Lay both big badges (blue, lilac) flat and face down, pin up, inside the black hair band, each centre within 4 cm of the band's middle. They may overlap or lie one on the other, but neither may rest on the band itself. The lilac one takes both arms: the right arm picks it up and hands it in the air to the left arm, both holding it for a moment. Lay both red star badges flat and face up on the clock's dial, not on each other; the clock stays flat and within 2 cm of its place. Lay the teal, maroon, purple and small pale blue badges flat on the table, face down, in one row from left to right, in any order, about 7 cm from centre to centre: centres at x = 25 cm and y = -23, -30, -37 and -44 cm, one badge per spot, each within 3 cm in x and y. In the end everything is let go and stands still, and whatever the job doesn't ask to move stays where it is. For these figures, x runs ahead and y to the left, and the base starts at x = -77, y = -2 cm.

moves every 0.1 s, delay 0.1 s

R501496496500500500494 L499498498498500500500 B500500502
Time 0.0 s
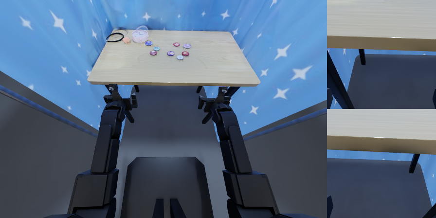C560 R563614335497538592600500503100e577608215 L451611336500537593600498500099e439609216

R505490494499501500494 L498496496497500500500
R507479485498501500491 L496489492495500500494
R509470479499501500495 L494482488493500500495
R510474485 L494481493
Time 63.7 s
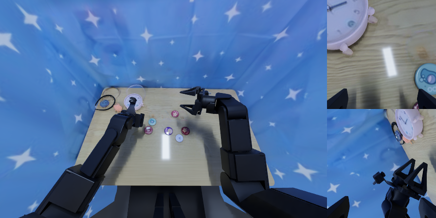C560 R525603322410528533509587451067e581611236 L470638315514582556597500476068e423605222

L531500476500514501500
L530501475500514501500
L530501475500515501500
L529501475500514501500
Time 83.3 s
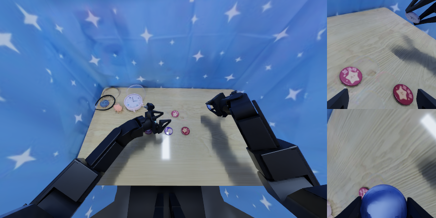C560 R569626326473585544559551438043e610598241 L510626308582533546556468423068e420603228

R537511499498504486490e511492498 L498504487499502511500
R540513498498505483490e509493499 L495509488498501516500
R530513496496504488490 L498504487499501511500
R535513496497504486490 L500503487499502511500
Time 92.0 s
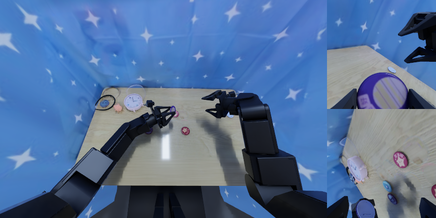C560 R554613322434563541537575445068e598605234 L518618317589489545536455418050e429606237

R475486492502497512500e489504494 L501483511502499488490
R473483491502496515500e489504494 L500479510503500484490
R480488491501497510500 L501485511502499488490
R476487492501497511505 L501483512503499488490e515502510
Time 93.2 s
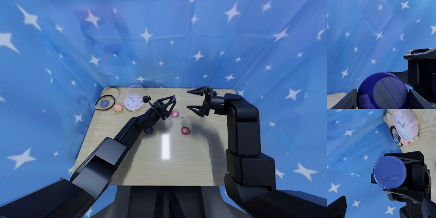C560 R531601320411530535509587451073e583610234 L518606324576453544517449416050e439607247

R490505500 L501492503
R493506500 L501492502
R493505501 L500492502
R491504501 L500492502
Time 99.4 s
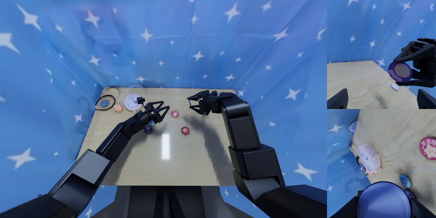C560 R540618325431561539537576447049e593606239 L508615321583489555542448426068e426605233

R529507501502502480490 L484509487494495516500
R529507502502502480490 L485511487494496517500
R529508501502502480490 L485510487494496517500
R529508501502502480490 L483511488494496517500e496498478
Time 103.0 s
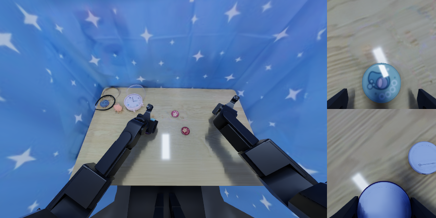C560 R597647327537582543575501434049e608598244 L487647312525582552591499459068e428607225

hold
R500498501
hold
hold
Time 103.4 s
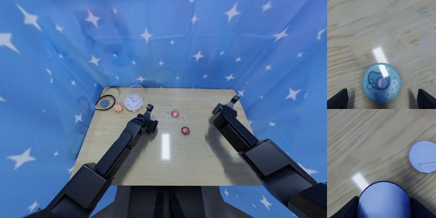C560 R596647327537582543575501434049e608598243 L487647312524582552591499459068e428607225

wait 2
R501500501 L500501501500499501505
R502502502 L501503502500499501505
R503507504 L503507504
R504511505 L502511505
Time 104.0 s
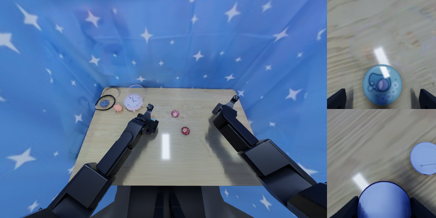C560 R597647327537582544576501435049e608598243 L487648313523582553591500459072e429607225

R505512504 L502513504
R505511505 L502514503
R504508504 L502512501
R502508502 L501509500
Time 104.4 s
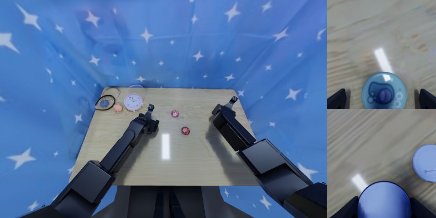C560 R598652329538582544576500435049e606599243 L488652315523581553592500460072e431608227

R500505502 L501507499
R500504502 L502506498
R499503502 L502504499
R499502502 L502503499
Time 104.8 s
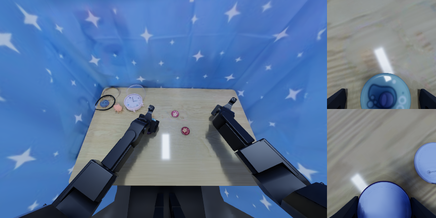C560 R599654329538582543575500434049e605600243 L488655316523582553592500460072e431608227

L501501499
R500500502 L501501498
R500500502500500501514 L502500498499500500460
R500499502500500500513 L502500498499500500460
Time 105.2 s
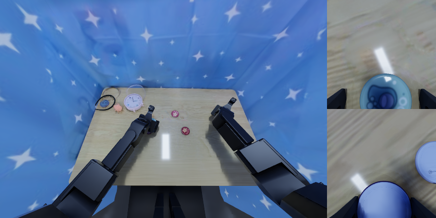C560 R599655329538582543575500434049e605600243 L488655316523582553592500460065e431608228

R500499501500500500512 L502500499500501500460
R499499501 L501500499500501500460
R500499501 L500500499500500500460
L499500499500500501460
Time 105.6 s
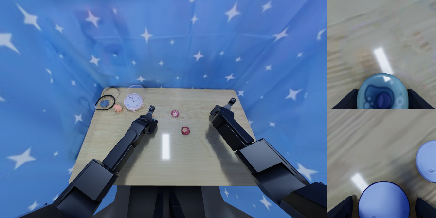C560 R599655329537582543575500434060e605600243 L488655316523582553591500459048e432608228

hold
R500495501 L499497499
R500492501 L500494499
R499484502501500501500 L501487500500500498490
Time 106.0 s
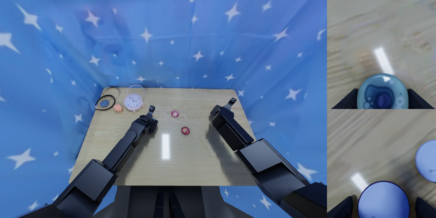C560 R599655329537582542575500434060e605600243 L488655316523582553591501459048e431608228

R496478502501498502500 L502482500501501497490
R491470503503497505500 L505474503504501493490
R491465504503497508500 L505471503505502490490
R483465502504496513500 L505473504506502487490
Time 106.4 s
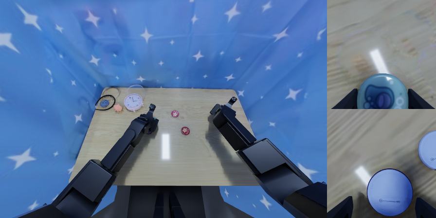C560 R594651327531586541575504434060e607599244 L491650316529580553590496457048e431608228

R479467501504496516500 L506475504507503485490
R477468498504496517505 L507479501507503483490
R477471496503496518505 L507481500507503483490
R477473492502496518500 L506483499506503484490
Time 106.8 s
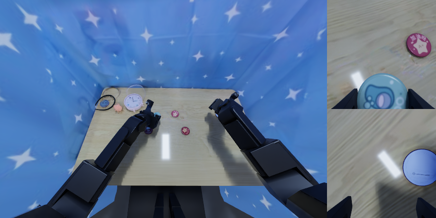C560 R584640328507590543575524438063e609598242 L496640319549564559585480451048e428607227

R477474492502496517500 L506484499506503484490
R475473493503496518500e494505487 L505486500506502484490
R474474493503496519500e490507487 L505490500504502484490
R469476492502497520500 L505490500504503484490
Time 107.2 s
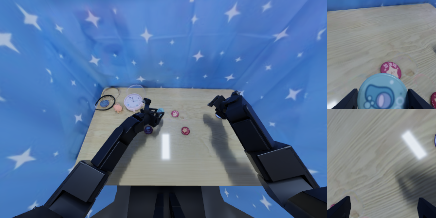C560 R574631326481588543569543442064e608599239 L502630320567542562574466443048e427606226

R468476492502496519500 L505489503505503484490
R469475493502496519505 L504487505505503484490e505501503
R471475492502497519505 L505485509506502484490e507502507
R471476492502497520500 L507482511506501483490
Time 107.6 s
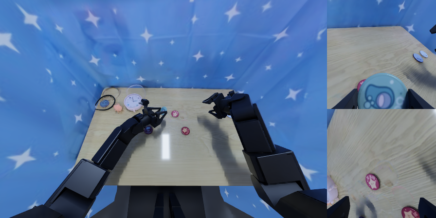C560 R562623324455579542557561445067e603602236 L506624320578519559561455434048e427606227

R471476491502496520500 L511482507506503483490
R472477491501497519500 L511483507506503483490
R472476492501497519500 L513485506505504483490
R471475492502497519500 L514484506505504482490
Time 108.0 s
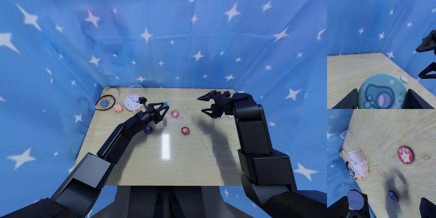C560 R550614322433563539540575448069e596606235 L510616322582492556546450426048e430607232

R472476492502497519500 L513484507506503482490
R472477491501497518500e484505494 L512485507505503483490
R473480492501497517500e485504495 L513487506505504484490
R478485494501497513500 L511489505505503487490
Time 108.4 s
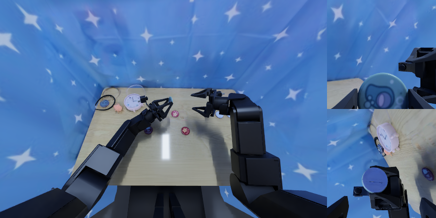C560 R538605320416542536521584450069e587609234 L514608323580465549527448419048e435608239

R477489496500498512500 L510493506503502490490
R486495498500499507500 L506496503501501494490
R490501500500500503500 L504499502500501497490
R492504502e500499500 L502497500
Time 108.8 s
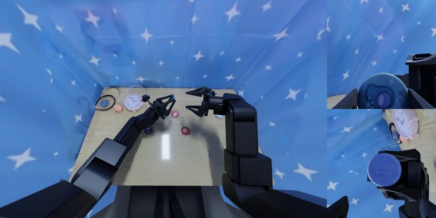C560 R531601319411530534511587452069e582611234 L517605325576453545518449416048e440608245

R489503502499500502500e499499501 L503497501501501498490
R493503500 L503495501
R496504501 L504498502
R493503501 L502498501e506501498
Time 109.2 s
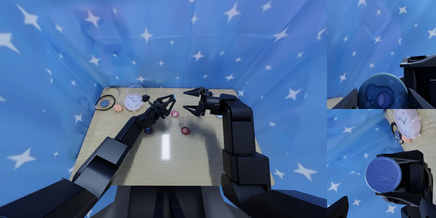C560 R528602320410529534509587451069e581611234 L518604325575451544516450415048e441608246

R491503502 L502499500
R492502502 L500498501
R494501503
R496501503
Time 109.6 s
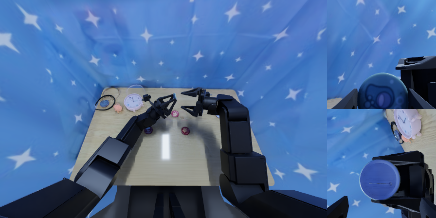C560 R526603320410528534509586450069e580611234 L519604325576451543516450415048e442608246

R497500503
R498500501
hold
R498499501
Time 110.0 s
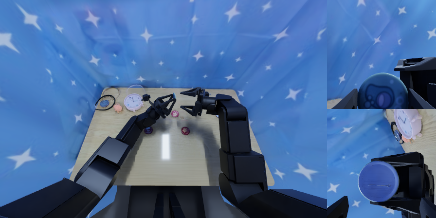C560 R525604321410528534508586450069e579611235 L518604325575450543516450415048e442608246

R498499501
hold
hold
hold
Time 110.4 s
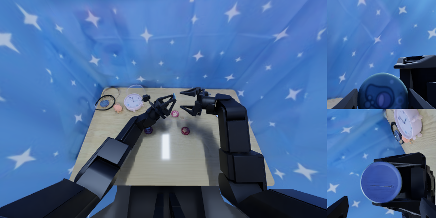C560 R525604321410529534509587451069e578611235 L518604325575451543516450415048e442608246

hold
R498500501
R497500502
R492501505
R489502507
R491501504
R493502503
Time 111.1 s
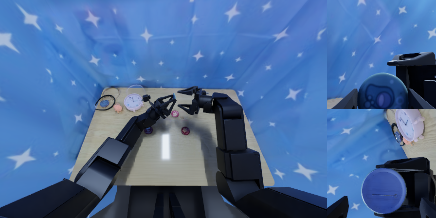C560 R522604323410528534509587451069e577611237 L518604325575451543516450415048e442608246

R495503504
R493503504
R494501503
R495502502
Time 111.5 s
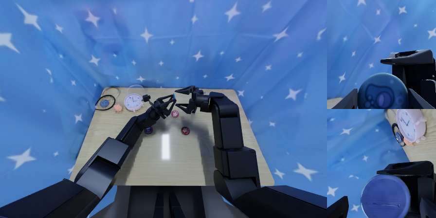C560 R519605324410528534509587451069e575611238 L518604325575451543516450415048e442608246

R495502503
R496502502
R497501501
R498501501
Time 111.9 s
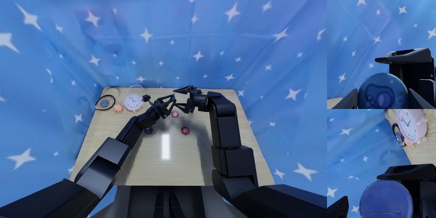C560 R517605325410528534509587451069e574611239 L518604325575451543516450415048e442608246

R498501501
R498500501
hold
R500500500500500500460
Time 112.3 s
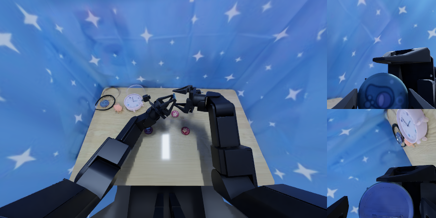C560 R517606326410528534509587451069e573611239 L518604325575451543516450415048e442608246

R500500500500500500460e505498500
R500500500499500500460e505498500
R501500499500500500460
R501499499500499500460
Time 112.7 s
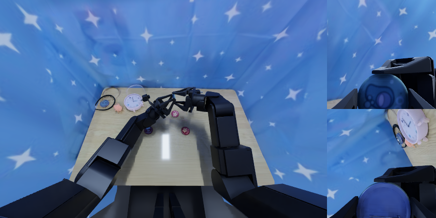C560 R516606326410528534508587451048e573611239 L518604326575450544517450415048e442608246

R501500499500500500460
hold
hold
hold
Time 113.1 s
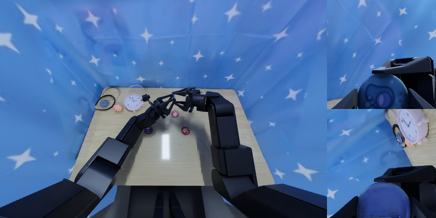C560 R516606326410528534508587451048e574611239 L518604325575450544517450415048e442608246

hold
hold
L501499500500500500521
L501499500500500500521
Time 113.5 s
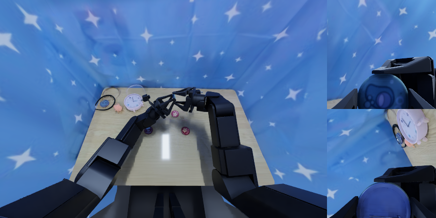C560 R516606326410528534509587451048e574611239 L518604325575450544517450415048e442608246

R502499500 L499499499500500500519
R504499500 L494498501
R510501501500500498490 L489500500499498501500
R516502502500501496490 L484500499499498503500
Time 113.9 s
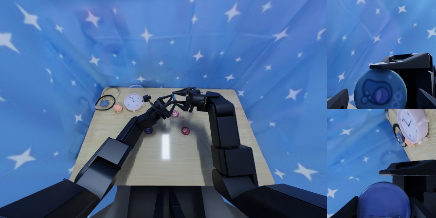C560 R517606326410528534509587451048e575611239 L519605324576452543516449415067e441608245

R523506502500502492490 L477502496498496506500
R526508502501502489490 L474504495497495509500
R529510502502503484490 L475505490495495512500
R528510501502503481490 L477506489494494514500
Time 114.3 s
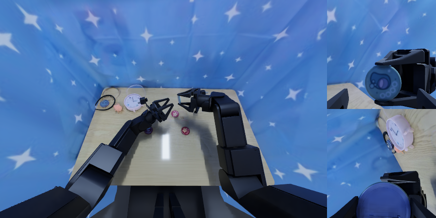C560 R525610326414538535517585450048e581610239 L514610322580465548525446419067e436608238

R525509499502502480490 L478502487495494515500
R525509500503502479490 L479501487495494515500
R525508501503502479490 L479500488496494515500
R525508501503502480490 L479502488495494515500
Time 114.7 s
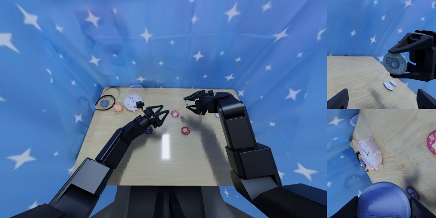C560 R536618325432563538541576449048e592606241 L506617315581494558546446430067e428607224

R525508501503502480490 L481503488495494516500
R525509500503502480490 L481503488495494517500
R524508501503501480490 L481502488495494516505
R525508501503502480490 L480502489495495516505e498495476
